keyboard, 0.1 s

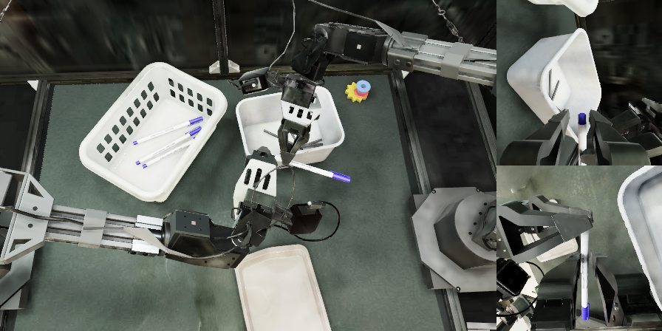R 74 642 293, -25 81 -53, 24 58 78, 8. L 33 649 297, 27 49 83, 18 -87 45, 20. Camera 796, 1 92 40, 100 -1 0

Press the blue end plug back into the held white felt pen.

R> x8 L> a1
